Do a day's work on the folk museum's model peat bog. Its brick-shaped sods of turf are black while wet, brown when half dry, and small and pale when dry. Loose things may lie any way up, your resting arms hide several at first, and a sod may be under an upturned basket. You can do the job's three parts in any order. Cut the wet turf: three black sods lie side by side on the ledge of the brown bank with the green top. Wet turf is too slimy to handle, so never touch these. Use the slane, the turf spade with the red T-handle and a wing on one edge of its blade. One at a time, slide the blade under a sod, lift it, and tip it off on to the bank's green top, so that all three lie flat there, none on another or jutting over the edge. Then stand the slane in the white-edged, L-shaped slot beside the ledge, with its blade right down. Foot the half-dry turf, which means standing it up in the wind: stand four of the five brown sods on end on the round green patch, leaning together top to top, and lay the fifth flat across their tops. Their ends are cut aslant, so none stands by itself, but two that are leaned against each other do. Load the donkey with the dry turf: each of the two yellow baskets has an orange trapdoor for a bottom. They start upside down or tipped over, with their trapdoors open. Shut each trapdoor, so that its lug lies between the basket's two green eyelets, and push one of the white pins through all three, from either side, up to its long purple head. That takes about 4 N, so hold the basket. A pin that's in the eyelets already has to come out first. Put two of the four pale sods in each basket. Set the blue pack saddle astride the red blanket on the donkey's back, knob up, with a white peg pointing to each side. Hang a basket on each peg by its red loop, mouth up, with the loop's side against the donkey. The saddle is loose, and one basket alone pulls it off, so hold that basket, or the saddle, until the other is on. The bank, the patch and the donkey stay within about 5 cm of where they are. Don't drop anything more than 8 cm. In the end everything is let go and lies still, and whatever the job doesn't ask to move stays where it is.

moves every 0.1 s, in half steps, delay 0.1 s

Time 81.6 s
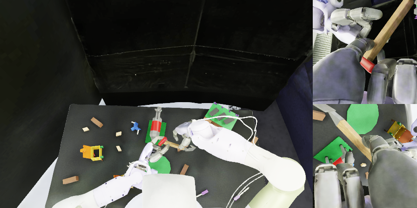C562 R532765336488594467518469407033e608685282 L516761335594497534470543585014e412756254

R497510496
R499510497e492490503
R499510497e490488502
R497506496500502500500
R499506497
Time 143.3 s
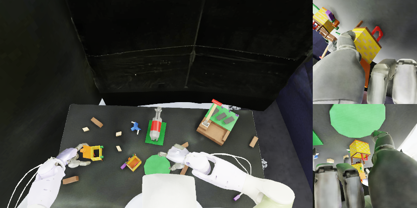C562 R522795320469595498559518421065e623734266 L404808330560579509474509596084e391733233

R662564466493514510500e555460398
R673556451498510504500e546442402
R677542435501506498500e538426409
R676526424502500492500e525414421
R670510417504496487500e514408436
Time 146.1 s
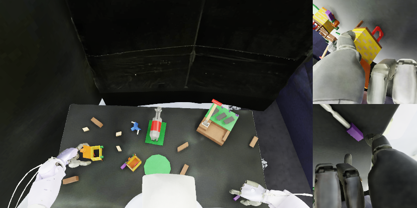C562 R612812279485599496570508429036e635698234 L405809331560579509474509596084e392734233

R502510496502498496500 L512508503
R499510497 L510506503
R498512499 L510506503
R498512499 L510506503
R498510499 L508506502
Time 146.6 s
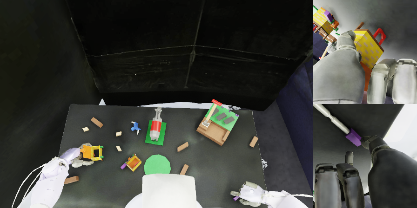C562 R612815278487599497571507430029e636700234 L408811331560579509474509596084e392735234

R498508499 L505506503
R498508499 L505506503
R500506500 L505504503
R500506500 L505504503
R498506499 L506504501
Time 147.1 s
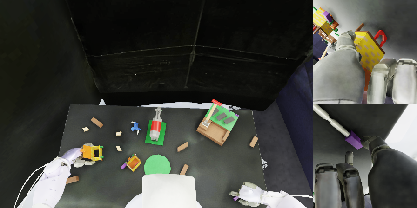C562 R612817278487599497571507430029e636702234 L410812332560579509474509596084e393737234

R498506499 L506504501
R501506498 L504504500
R501508498 L505504503
R498508499 L505504503
R497506501 L506504501
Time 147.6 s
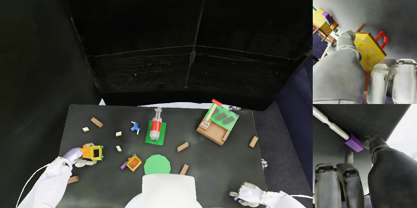C562 R612818278487599497571507430029e636703235 L412813332560579509474509596084e393737234

R498506499 L506504501
R498506499 L506504501
R500504500
hold
hold
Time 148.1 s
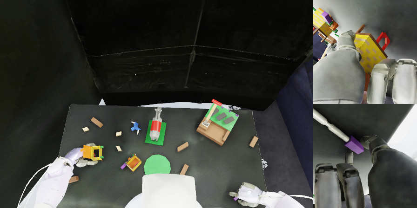C562 R612820278487599497571507430029e636704235 L413814332560579509474509596084e393738234

hold
hold
R498500499500500500470 L500500500500500500463
R498500499500500500470 L500500500500502500463
R500500500500500500489 L500500500500502500485
R502500501500500500489 L500500500498500499485
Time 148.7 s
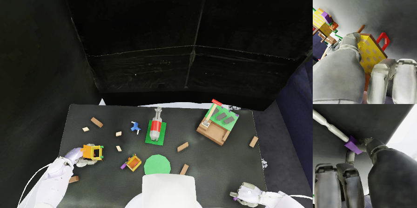C562 R612820278487599497571507430013e636704235 L413814333560579509474509596066e393738234

R500500500500500500489 L500500500498500499485
R498488499 L500488500
R500476500 L500476500
R502472501 L497472501
R502472501 L498472499
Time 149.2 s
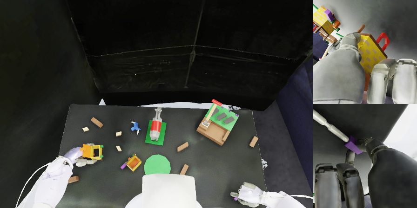C562 R612817278486599497571507430013e636701234 L413811333560579508474510596066e392736234

R502472501 L498472499
R502470501 L498472499
R502470501 L497472501
R502476501 L497476501
R502488501 L498488499
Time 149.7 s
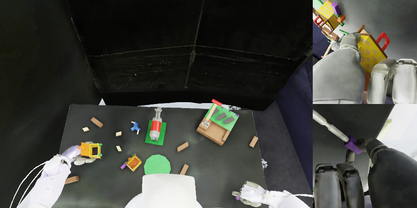C562 R612809278486599497571507430013e635695233 L413803333560579508474510596066e391731233

R502496501
hold
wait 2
R488502507503500504490e503506499
R454506526505504512490e505526498
R406510550511506523490e509552500
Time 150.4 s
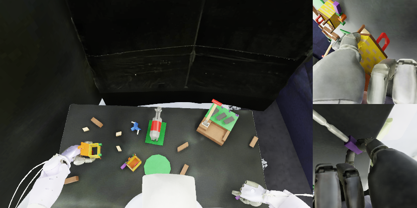C562 R609809279484599498571510430013e635697233 L413802332560579508474510596066e390730232

R361504574515508532490e511574505
R323488593518506540490e507592517
R292460605520502545490e500604536
R269428603521496548490e489606555
R257396590520490550490e475602574
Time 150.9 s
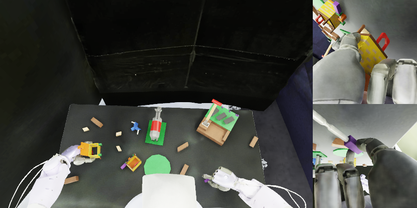C562 R566804301452587513558543431013e635717239 L413802332560579508474510596066e390730232

R258370566519484547490e462590591
R268348537518480540490e450570602
R290342506516476535490e442548605
R317348477517472529490e438528603
R348366456516472521490e438512594
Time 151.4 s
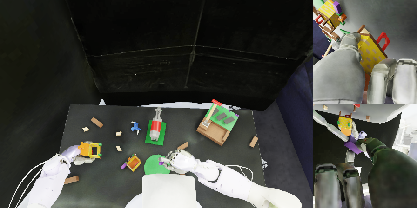C562 R506768312422560514547572449013e625736262 L413802332560579508474510596066e390730232

R382392449514476513490e444500577
R418422453511482510490e457494557
R454456471506490505490e473494531
R483484489e489498513
R496498498
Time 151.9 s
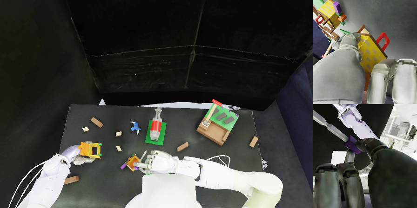C562 R483746302414551506546581464013e613737278 L413802332560579508474510596066e390730232

hold
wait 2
L505500503e501502503
L517498511500502500490e503504508
L535494519497506501490e504506520
L549488526494512504490e506506529
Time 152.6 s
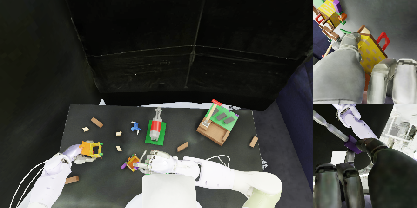C562 R483746302414551506546581464013e613737278 L415802334560579507475511596066e390730234

L561480534493514505490e507506537
L569472541494516508490e509504545
L574468541496520513490e511500550
L572462540496520518490e511494554
L567454540496520522490e512486557
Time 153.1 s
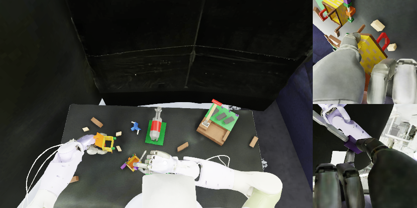C562 R483746302414551506546581464013e613737278 L432796343553584492489516598066e392731245

L559450538498520526490e512478557
L548448535502520528490e514474554
L537448529504518529490e512470548
L528452525504514529490e511468541
L518458522503510526490e510472534
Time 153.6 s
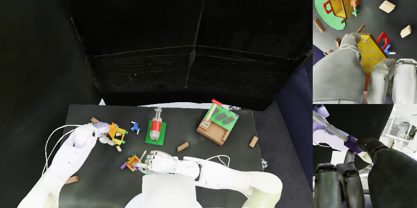C562 R483746302414551506546581464013e613737278 L445784351528595484502516599066e395725258

L510468516502506519490e508478524
L505480509502504510490e505486513
L503492504e502494505
hold
hold
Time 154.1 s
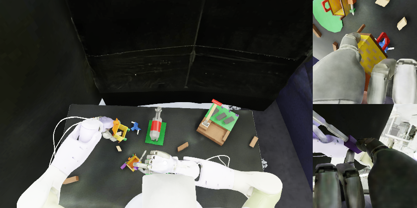C562 R483746302414551506546581464013e613737278 L447778354517597485504515599066e397720263

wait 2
L509498500e503498504
L537490502500508500490e508492515
L573478500499516497490e517484533
L600466496497520496490e526472546
L614460489497524501490e533458554
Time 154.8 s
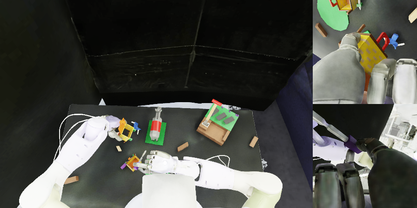C562 R483746302414551506546581464013e613737278 L458775353516597482512516598066e400717268

L621454481497528505490e542442559
L613452473497530512490e550428558
L595456466497528521490e558414551
L571460464498524526490e561402539
L544464466498518530490e562396524
